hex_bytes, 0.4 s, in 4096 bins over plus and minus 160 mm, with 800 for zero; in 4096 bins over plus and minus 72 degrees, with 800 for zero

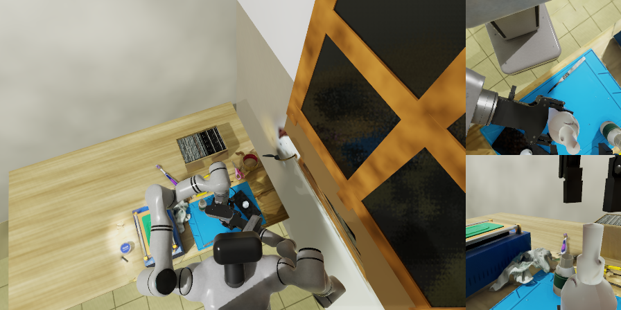R -48 1255 369, -79 36 50, 54 0 84, 50. L -53 1117 367, 0 100 -1, -98 0 21, 53. Camera 1334, -1 88 48, 100 1 0

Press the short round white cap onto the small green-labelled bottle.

9CEA5368D780800830DE776B7A166084E82B4D5297
